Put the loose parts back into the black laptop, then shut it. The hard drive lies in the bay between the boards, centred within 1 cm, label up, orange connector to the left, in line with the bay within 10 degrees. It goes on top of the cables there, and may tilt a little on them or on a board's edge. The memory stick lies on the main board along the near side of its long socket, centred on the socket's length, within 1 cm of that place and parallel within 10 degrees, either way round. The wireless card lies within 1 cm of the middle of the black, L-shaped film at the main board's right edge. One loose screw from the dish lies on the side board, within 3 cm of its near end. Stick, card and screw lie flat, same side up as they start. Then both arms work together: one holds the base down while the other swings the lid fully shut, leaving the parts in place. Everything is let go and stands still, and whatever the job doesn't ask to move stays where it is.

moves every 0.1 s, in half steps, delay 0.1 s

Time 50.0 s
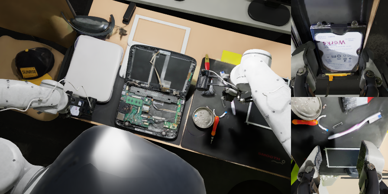C580 R581718298500600498523502597060e601627227 L429755283501600501479502402067e374635275

L499500498500500500489
L499500498500500500489
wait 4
L501472497
L503444497
L524426502
L537422503
L556450502
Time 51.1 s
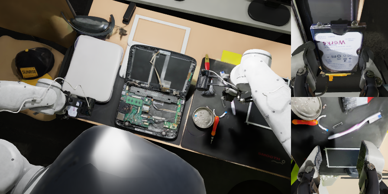C580 R581718298500600498523502597060e601627227 L430745280499600500480500402067e372632272

L570482506
L576496504
L575498506
L573500507
L573500507502504499490e550536543
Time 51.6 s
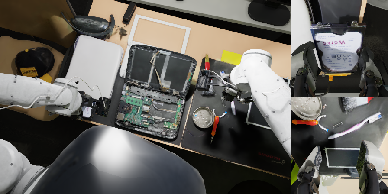C580 R581718298500600498523502597060e601627227 L447741280500600501480501402067e380636282

L572500505e553538538
L575502500
L574500502
L572500503
L572500503
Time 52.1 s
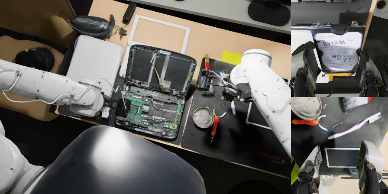C580 R581718298500600498523502597060e601627227 L464741280500600501478501402067e394644292

L574500502
L574500502
L574500502
L574500502
L574500502
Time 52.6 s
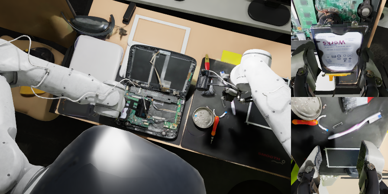C580 R581718298500600498523502597060e601627227 L482742280500600501478501402067e411649298

L574500502
L572500503
L574500502e572498509
L573500501e575494506
L573498507
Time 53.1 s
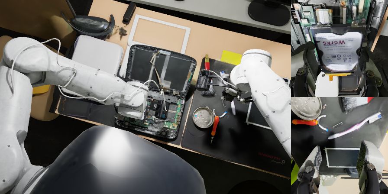C580 R581718298500600498523502597060e601627227 L500742279500600501478501402067e428652300

L572498505500502500490
L574498504
L572498505
L544496503e544484498
L537500501e542480497
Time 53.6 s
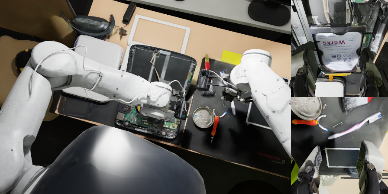C580 R581718298500600498523502597060e601627227 L517743279500600500477500403067e445653298

L542502510
L544502505
L529500502
L515508501
L511516500e516494496
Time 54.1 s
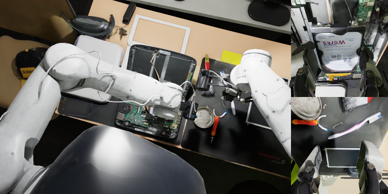C580 R581718298500600498523502597060e601627227 L524744279500600501477501403067e453652296

L509518501e516492498
L507512506
L506508504
L507510502
L509512501
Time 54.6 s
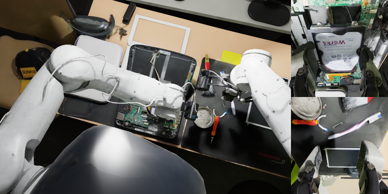C580 R581718298500600498523502597060e601627227 L526748279500600501478501403067e456652295

L507510502
L504504500
hold
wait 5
L503506501
L501512502
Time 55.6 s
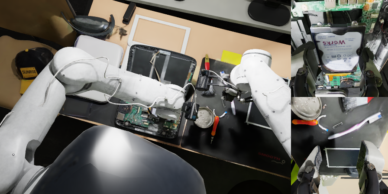C580 R581718298500600498523502597060e601627227 L527750279500600501477501403067e457653295

L498516501
L498516501500502500490
L499514498
L497514499
L497510499
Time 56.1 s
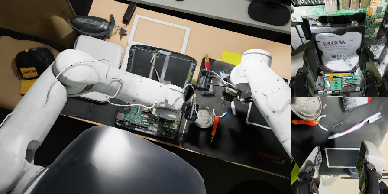C580 R581718298500600498523502597060e601627227 L527753280501600501476501403067e457655294

L497506499500500500514
L499502498500500500507
hold
hold
hold
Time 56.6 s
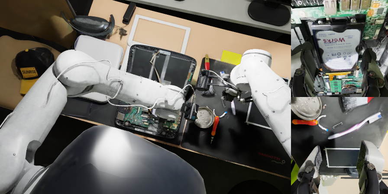C580 R581718298500600498523502597060e601627227 L527754279501600501476501403074e457654294

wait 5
L500472500
L500444500
L493428505497494499493
L480428503496486500493
L479444506496488500495
L467468502491482499488
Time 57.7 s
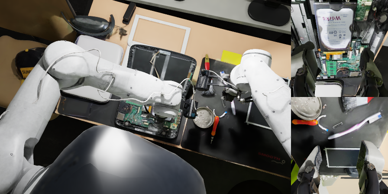C580 R581718298500600498523502597060e601627227 L523741279499600498482498402068e451649298

Re497484503 L447484501485470501489
Re495482504 L436492500483466500483e429492516
L439496497485468499488e426492513
L436494500485468499483
L437494498484468497488
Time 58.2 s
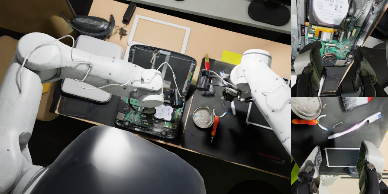C580 R581717298500600498522502597060e600626228 L510738278501599485509485402046e435648301

R479498512501500502500 L437496498483468496483
R460496525501500504500 L438496495483468496488
R447494535502498506500 L437496498485466495482
R445494536502500506500 L439494497485466493488
R443494536502500506500 L441496496485466493485
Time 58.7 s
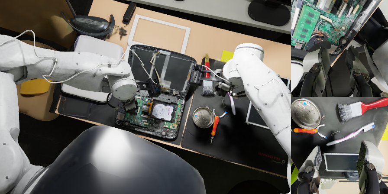C580 R572717303497600499522502597060e597626232 L494736278512595472537470412021e412648298

R444494538502500506500 L444498498486466492491
R444494538502500506500 L452500497486466492493
R444494538502500506500 L458502496488466492500
R444494538502500506500 L471506498489468489494
R444494538502500506500 L480510497488468490500
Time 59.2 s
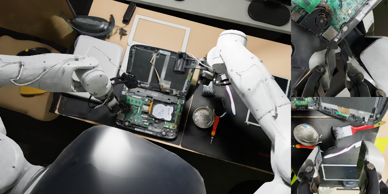C580 R558715312492600500522502597060e588627241 L482736278529590467558457431002e392646290

R443494536502500506500 L486512497489466489500e456508463
R443496536502500506500 L489514498491466488500e460508462
R443496536502500506500 L490514495489466489500
R443494536500498506500 L490514497491466488500
R444494538500498506500 L490514497493466488500
